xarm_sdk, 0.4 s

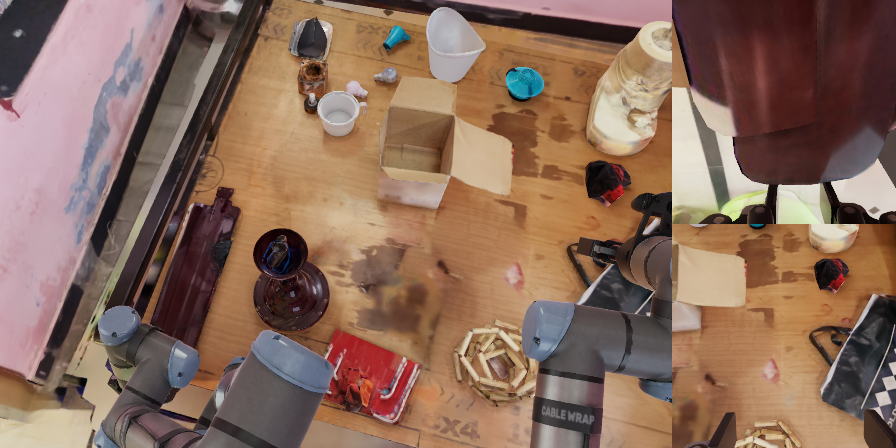R 462 -371 473, 47 -2 -88, -3 -100 0, 87. L 94 454 21, -33 -1 -94, 1 -100 1, 31. Camera -4 -2 1363, 42 10 -90, 22 -97 0
right.set_servo_cartesian([462.0, -370.6, 473.3, 179.9, -28.1, -1.8])
right.set_gripper_position(841)
left.set_servo_cartesian([94.2, 453.8, 21.1, 179.7, 19.2, 0.2])
left.set_gripper_position(304)

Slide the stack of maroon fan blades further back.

right.set_servo_cartesian([461.9, -370.8, 473.3, 179.9, -28.1, -1.8])
right.set_gripper_position(846)
left.set_servo_cartesian([115.7, 454.5, 21.3, 179.9, 16.9, 0.3])
left.set_gripper_position(307)
